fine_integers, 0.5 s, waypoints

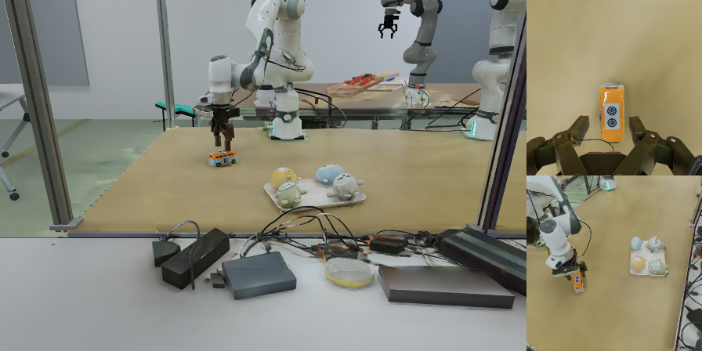R 424 -290 70, 1 1 -100, -82 -57 -1, 65. Camera 1964 -117 550, -93 0 -36, 0 100 0
42431,-28963,6993,-27749,14463,-115,6465

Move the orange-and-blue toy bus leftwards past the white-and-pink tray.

42666,-29812,2370,-28032,14278,-3,6465
